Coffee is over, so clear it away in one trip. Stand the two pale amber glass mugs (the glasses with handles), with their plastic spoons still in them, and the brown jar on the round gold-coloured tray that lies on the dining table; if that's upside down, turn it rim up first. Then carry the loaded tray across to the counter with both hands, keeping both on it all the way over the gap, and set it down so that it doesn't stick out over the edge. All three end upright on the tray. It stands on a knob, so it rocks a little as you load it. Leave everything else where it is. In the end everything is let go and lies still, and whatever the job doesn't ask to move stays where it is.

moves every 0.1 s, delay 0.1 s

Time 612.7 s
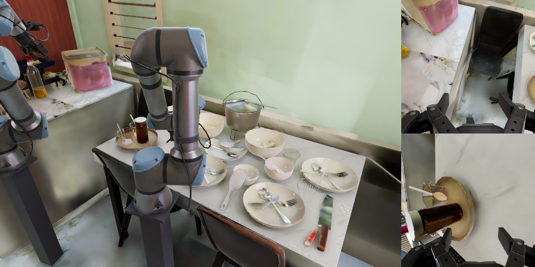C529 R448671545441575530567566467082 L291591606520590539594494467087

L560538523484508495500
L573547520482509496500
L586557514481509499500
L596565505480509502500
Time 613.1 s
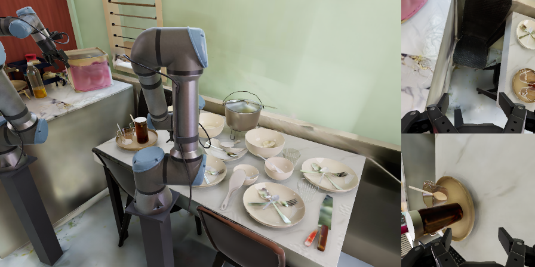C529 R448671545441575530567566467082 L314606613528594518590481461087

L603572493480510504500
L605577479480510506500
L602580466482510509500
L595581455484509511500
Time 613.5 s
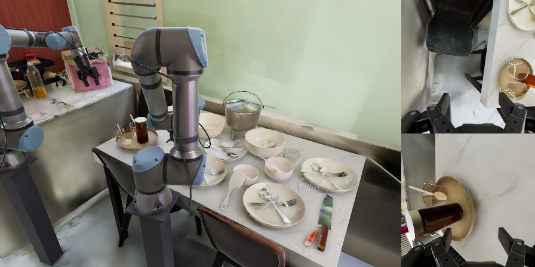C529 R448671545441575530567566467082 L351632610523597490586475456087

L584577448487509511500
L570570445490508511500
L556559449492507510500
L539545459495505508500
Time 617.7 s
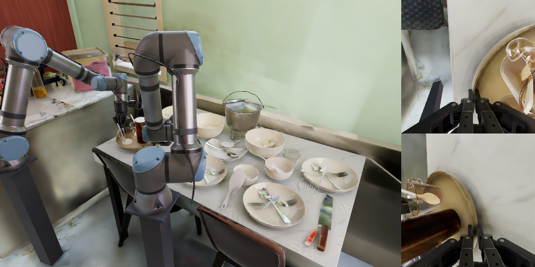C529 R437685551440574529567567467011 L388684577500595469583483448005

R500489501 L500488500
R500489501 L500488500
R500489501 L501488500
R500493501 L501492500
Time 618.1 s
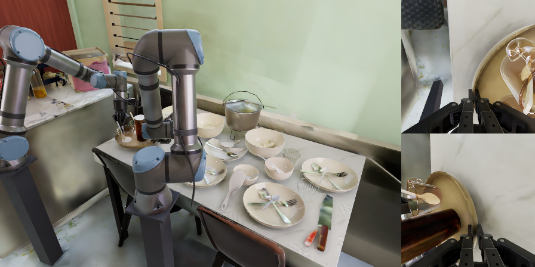C529 R437681550440574529567567467011 L388681577500595469583483448005

R500496501 L501496500
hold
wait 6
R495499504 L495498504
R490498507 L490498507
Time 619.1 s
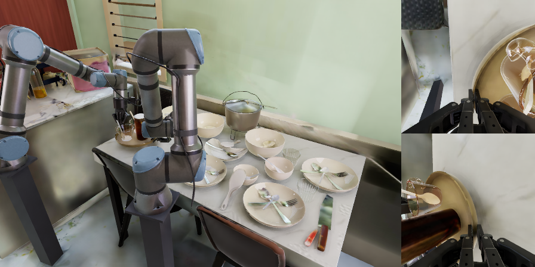C529 R436680551440574529567567467011 L388679577500595469583483448005

R485498509 L486498509
R485498509500501500490 L486498509
R485498509 L486498509
R486498509 L487498509
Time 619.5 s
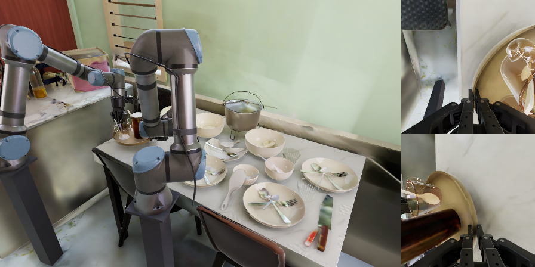C529 R432679553440574530567567467011 L384678580500595469583483448005

R486498509 L487499508500501500495
R486498509 L486498508
R485498509 L486498509
R485498509501501500490 L486498508
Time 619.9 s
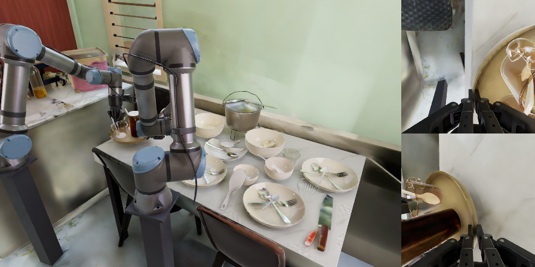C529 R427678556440574530566567466011 L379678583500595469583483447005

R485498509 L486499509
R485498509 L486498508
R486498509 L486498508499501500495
R486498509 L486498508
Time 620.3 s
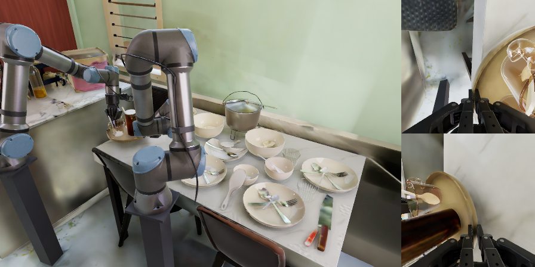C529 R422678559441574531566567466011 L374677587500595469583483447005

R486498509 L486499508
R485498510500501500490 L486498509
R485498509 L486498509
R485498509 L486498509
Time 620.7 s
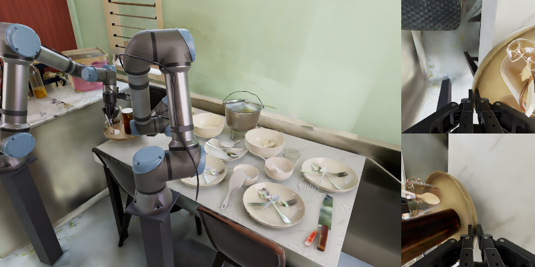C529 R417677562441575531566567466011 L369676590499595469582483446005

R486498509 L487499508500501500495
R485498509 L486499508
R485498509 L486498508
R485498509 L486498508
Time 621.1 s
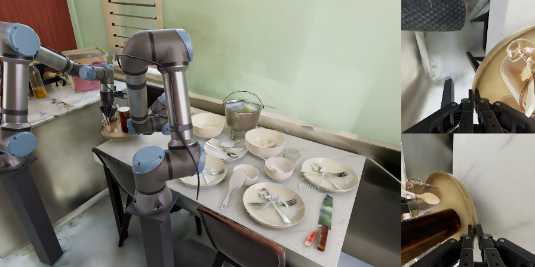C529 R412676566441575531566567465011 L365676593499595469582483445005

R486498509500501500490 L487499508
R486498508 L486499508
R485498508 L486499508500501500495
R485498509 L486498508
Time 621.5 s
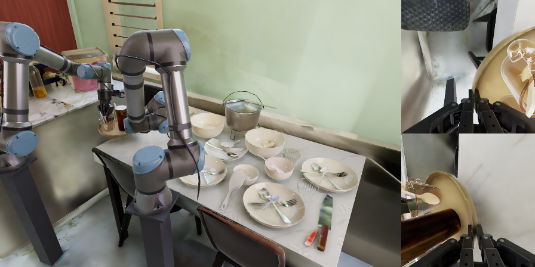C529 R407676568442575532566567464011 L360675597499595469582483445005

R485498509 L486498508
R485498509 L486498508
R485498509 L486499508
R486499509500501500490 L486499508499501499495
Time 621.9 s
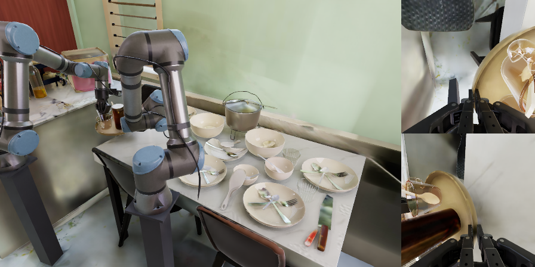C529 R402675572442575532566567465011 L355674600499595470581483444005

R486499509 L486498508
R486499509 L486498508
R486498509 L486498508
R486498509 L487498508
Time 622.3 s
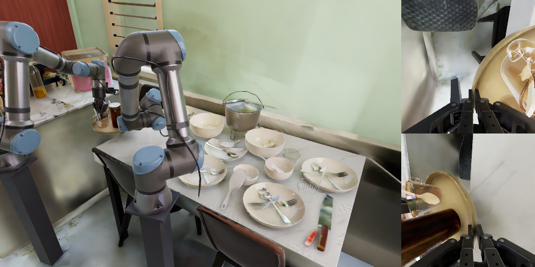C529 R397674575442575532565567464011 L350674603499595469581482444005

R485498509 L487498508
R485498509 L486498509
R485498509500501501490 L486498509500501500495
R485498508 L487498509
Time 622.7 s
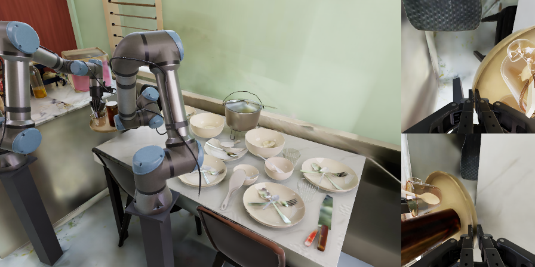C529 R392674578442575533565567464011 L345673606499595469581483444005

R485499509 L487498509
R485498509 L486498508
R485498509 L486498509
R486498509 L487498508
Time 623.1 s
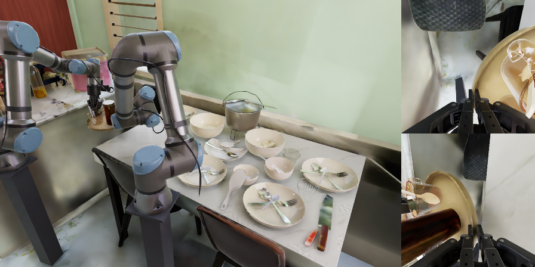C529 R387673581442574533564567463011 L340672610499595469580483443005

R486498509500501500490 L487498509
R485499509 L486499508499501500495
R485499509 L486499509
R486499509 L487499508
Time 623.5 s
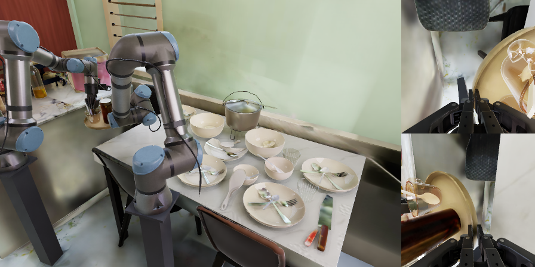C529 R382672584442574533564567463011 L335671613498595469580483443005

R486499508 L487499508
R485499508 L486499508
R485499509500501500490 L486499508
R485498509 L486499508500501500495
